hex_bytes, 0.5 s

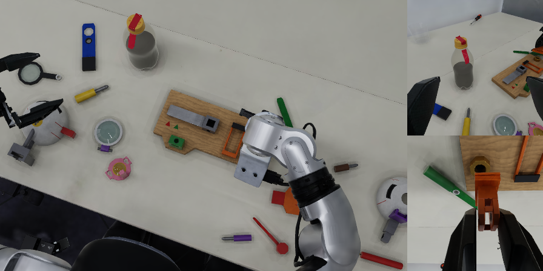R 113 861 240, 16 94 29, -92 3 39, 15. L -249 743 286, 85 21 48, 49 -1 -87, 82. Camera 941, 0 97 26, 100 0 0

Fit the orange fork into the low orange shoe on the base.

8D49568197DF87A7C5FFF800800800800800800000
